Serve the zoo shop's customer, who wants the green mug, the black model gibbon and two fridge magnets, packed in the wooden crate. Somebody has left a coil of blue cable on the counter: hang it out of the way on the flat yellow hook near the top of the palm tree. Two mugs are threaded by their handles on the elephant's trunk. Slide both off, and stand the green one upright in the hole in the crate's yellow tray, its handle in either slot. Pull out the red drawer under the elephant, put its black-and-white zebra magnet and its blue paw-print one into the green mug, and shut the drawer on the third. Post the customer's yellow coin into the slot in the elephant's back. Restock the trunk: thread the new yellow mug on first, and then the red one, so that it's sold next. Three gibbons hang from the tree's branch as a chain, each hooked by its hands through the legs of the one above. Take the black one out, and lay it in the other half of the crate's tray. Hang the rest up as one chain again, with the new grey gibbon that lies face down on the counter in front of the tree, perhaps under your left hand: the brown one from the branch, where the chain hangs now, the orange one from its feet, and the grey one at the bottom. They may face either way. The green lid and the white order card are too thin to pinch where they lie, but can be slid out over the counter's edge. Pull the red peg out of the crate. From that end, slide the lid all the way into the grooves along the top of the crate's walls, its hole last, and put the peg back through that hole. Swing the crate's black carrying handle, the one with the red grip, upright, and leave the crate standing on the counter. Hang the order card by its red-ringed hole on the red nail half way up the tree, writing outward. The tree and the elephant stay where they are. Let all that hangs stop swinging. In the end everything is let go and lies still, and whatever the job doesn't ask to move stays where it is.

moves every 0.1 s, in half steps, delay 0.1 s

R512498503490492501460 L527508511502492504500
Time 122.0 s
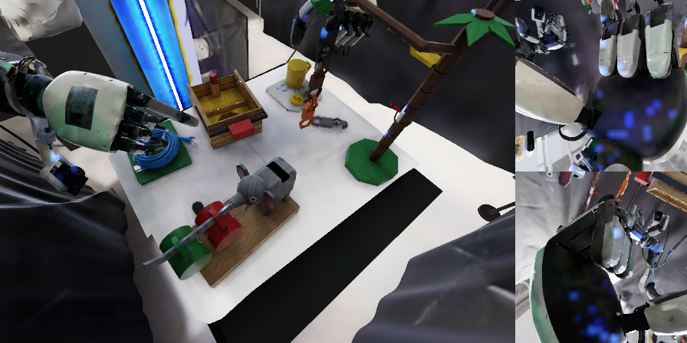C560 R462575320549554569415511551099 L529575365421553470527486405094

R521498506482482502460 L552514522501486508500
R525496507480480502460 L563518525503484506500
R532496506476480501471 L541510515500490502500
R535498508470476503482 L512502503
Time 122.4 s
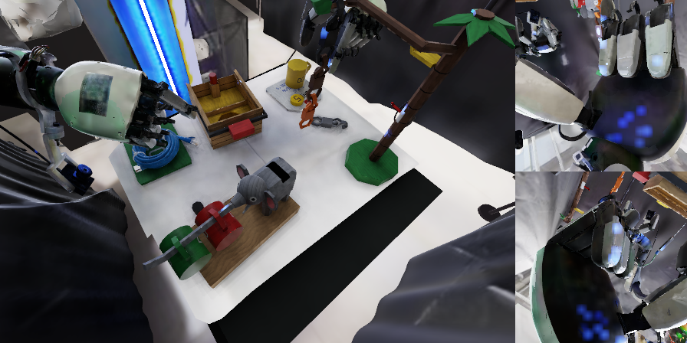C560 R466574321541562567410515541055 L537578368421550465535489407094

R541494513468474502493
R541494515466474502500 L496500500
R541494515464476500500
R539496515464478500500
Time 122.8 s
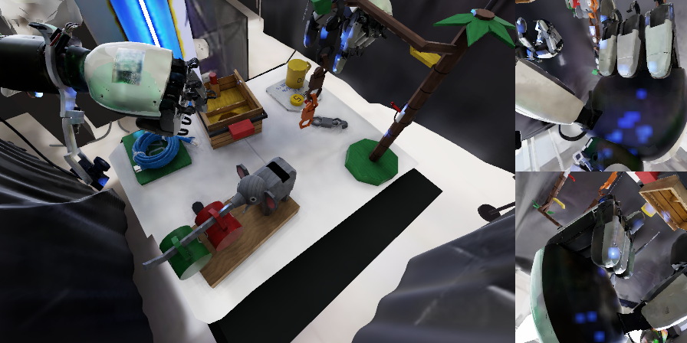C560 R473573323529579554404521519044 L539578368422550463536488407094

R538494517466480502500
R538494517464480502500
R538494517462480502500
R536496516462480502500
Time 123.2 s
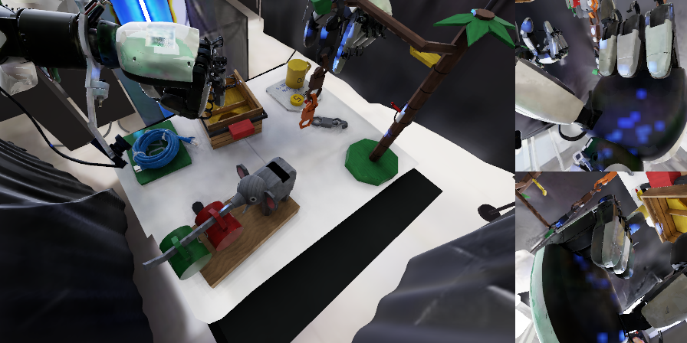C560 R479572324522590538403522504044 L539578368422550463536488407094

R536496518462482502500
R536494516462482500500
R536494520464482502500
R536494518462482502500
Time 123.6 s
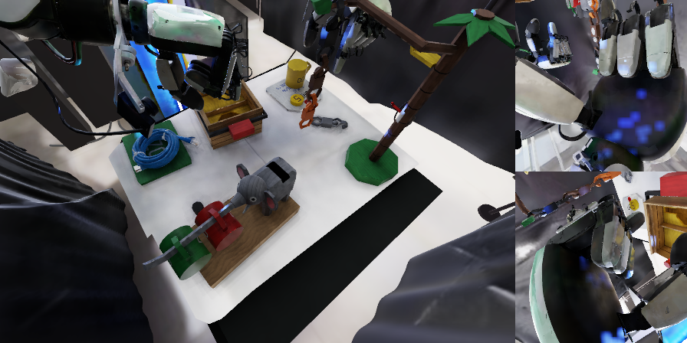C560 R485571326518597515403520487044 L539578368422550463536488407094

R536494516460484501500
R536494518462484500500
R536496520460484499500
R536496520460484499500
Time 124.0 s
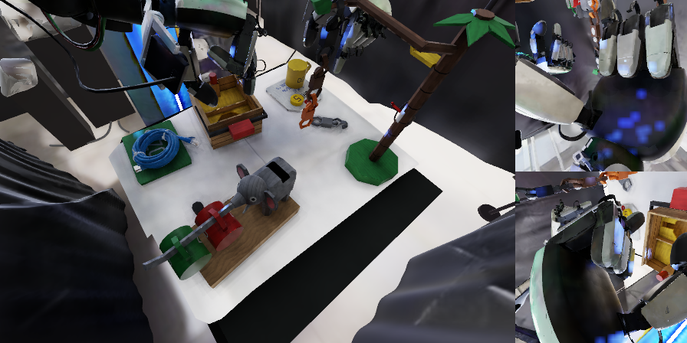C560 R492569327517598487405513472044 L539578368422550463536488407094

R536496522462486498500
R536498522462486498500
R536500522460486495500
R536502522460488495500
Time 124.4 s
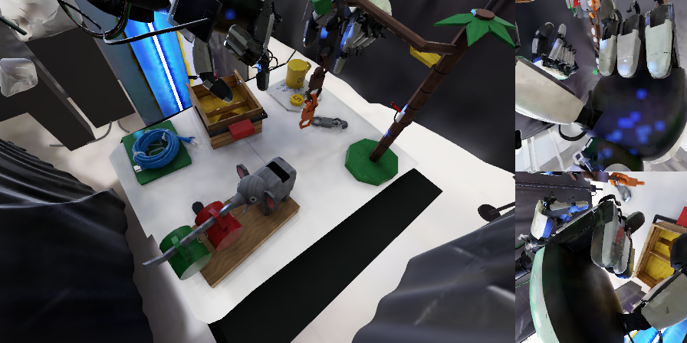C560 R498568329520591463407505463044 L539578368422550463536488407094

R538500522459488491500
R537500524459488491500
R540498521457490489500
R540500521461492489500
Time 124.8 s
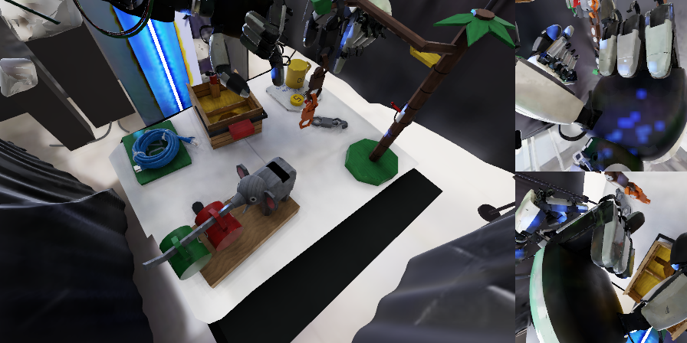C560 R505567330528575440410499457044 L539578368422550463536488407094

R542500523463494488500
R542502523463494488500
R542502523461496485500
R542502523464498484500
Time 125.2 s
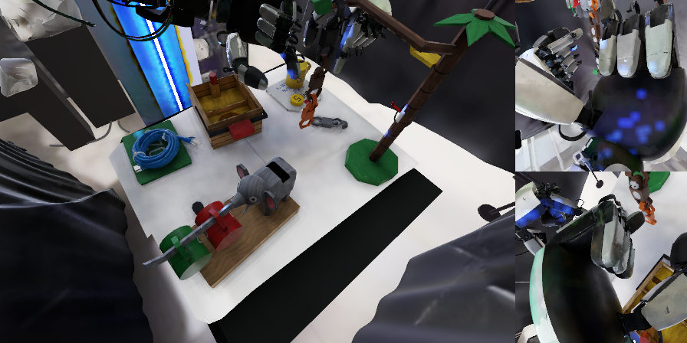C560 R512565333535556425411496455044 L539578368422550463536488407094

R528504519479498490500
R524506519483500490500
R525502513479502488500
R525504511477502489500
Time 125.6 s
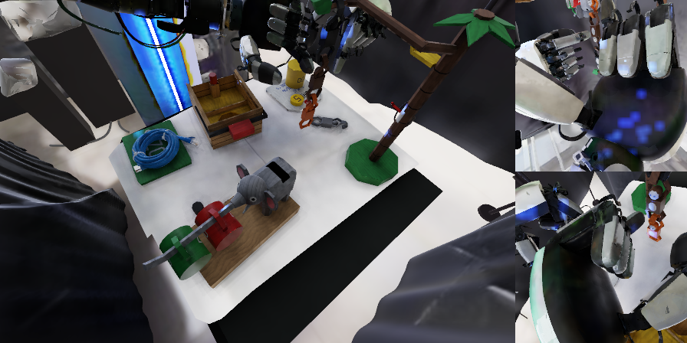C560 R517565335539539417410497457044 L539578368422550463536488407094

R517504514487500494500
R513504514491500493500
R515502510487500492500
R515504510485502492500
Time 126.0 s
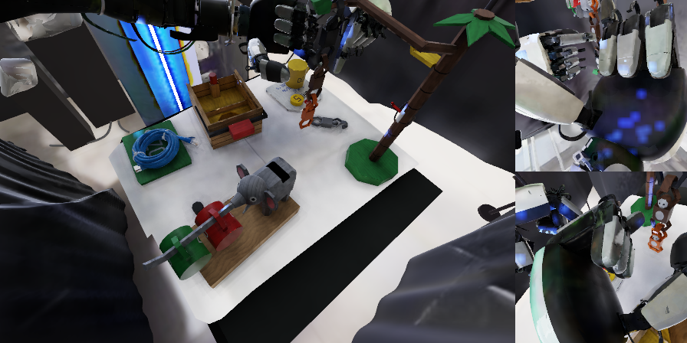C560 R520564336540528413409498458044 L539578368422550463536488407094

R517504512487502492500
R517504512487502490500
R511504509493500495500
R505506507
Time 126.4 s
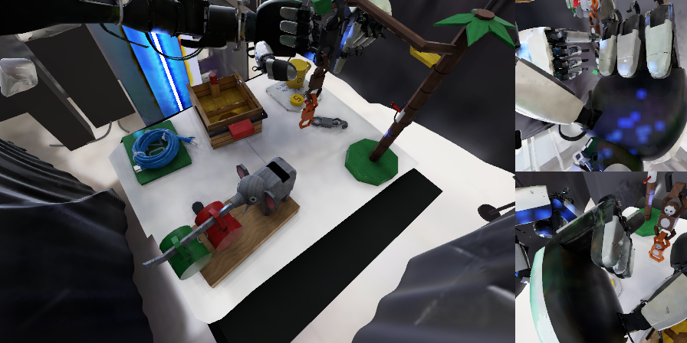C560 R523564337539518410408500460044 L539578368422550463536488407094

R502504504
R502504504
R500504504
R502504504
R500504502
hold
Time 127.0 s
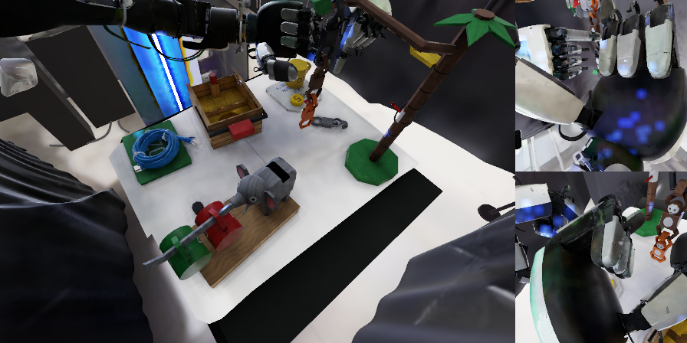C560 R523564337539518410408499460044 L539578368422550463536488407094

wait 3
R505500489
R510500479
R511500473
R508496479
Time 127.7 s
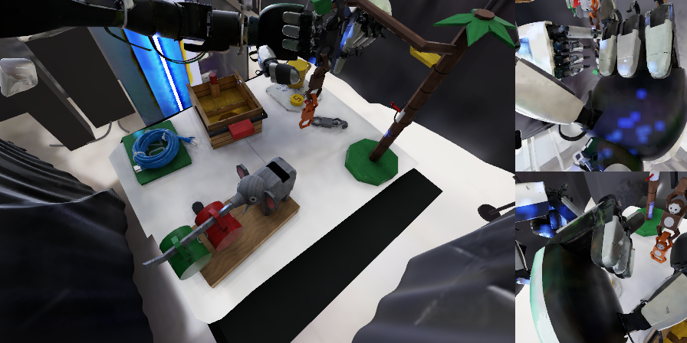C560 R525565335540518410409499459044 L539578368422550463536488407094

R506498483
R506500485
R506502483498502500500
R506500481
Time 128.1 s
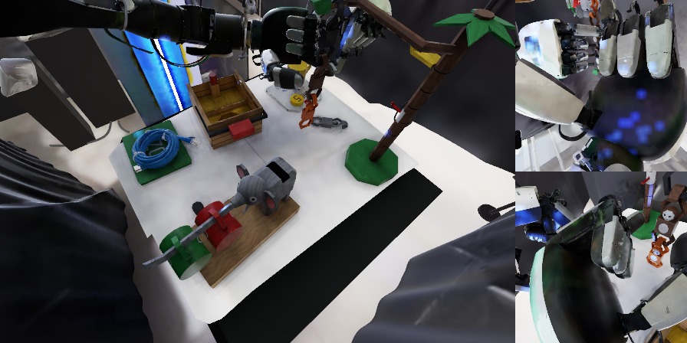C560 R526565333540518410409499459044 L539578368422550463536488407094

R506502481
R506500487
R503498492
R502498498
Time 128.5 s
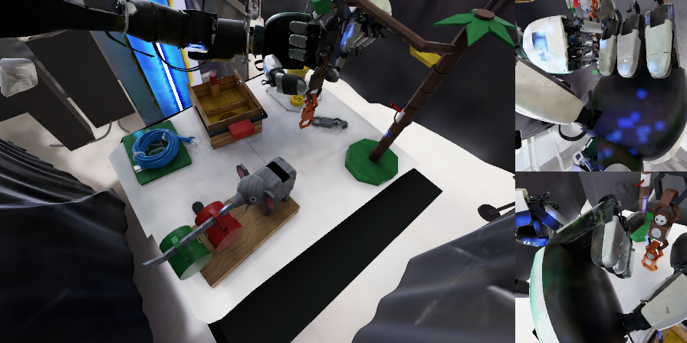C560 R526566330539517410408499460044 L539578368422550463536488407094

R502498498500500498460
R500498498500500498460
R500498498500500500472
R500500500500500500484
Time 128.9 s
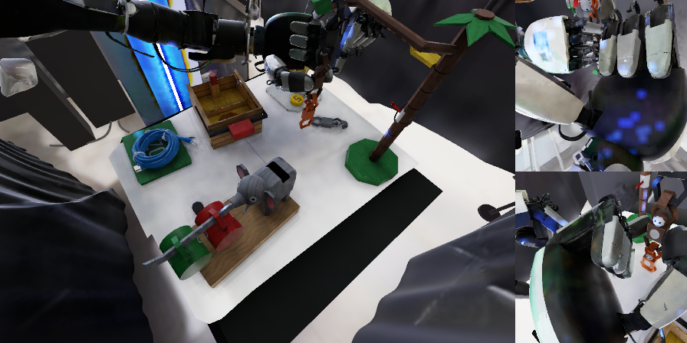C560 R527566330539517410408499460020 L539578368422550463536488407094

R500498500500500500484
R500500500500500500484
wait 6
R500490500
R500480500
R500482500
R500492500
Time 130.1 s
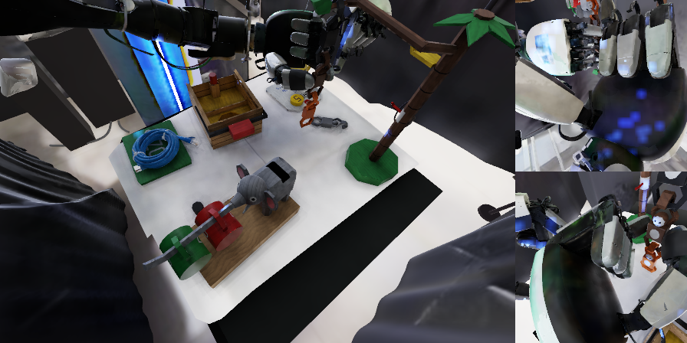C560 R527564330539517409408499460020 L539578368422550463536488407094

R503496490
R506496485
R506492481
R504494484
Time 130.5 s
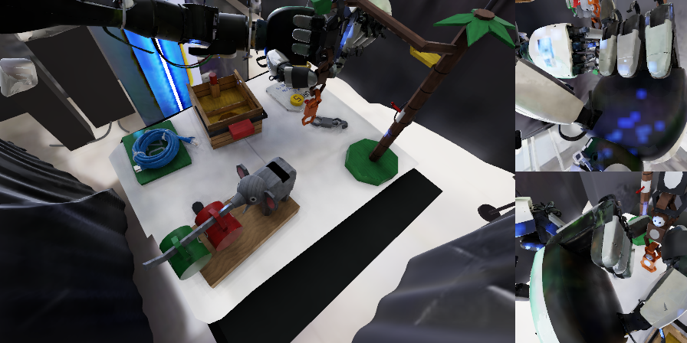C560 R528563329540518410409499460020 L539578368422550463536488407094

R505496489
R511500493
R515500494
R515500494
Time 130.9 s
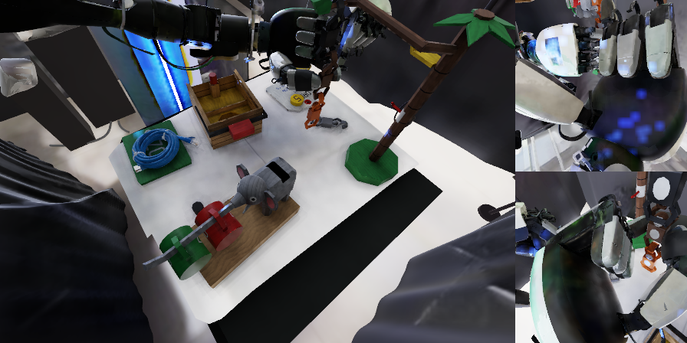C560 R529563327539517409408499460020 L539578368422550463536488407094

R510500499
R506500501
hold
hold
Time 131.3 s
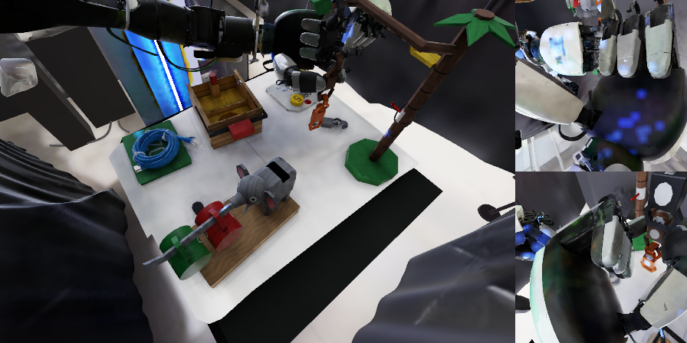C560 R530563326539517409408499460020 L539578368422550463536488407094

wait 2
R515506508
R529516513
R515536514502502502490
R495550509503504506490
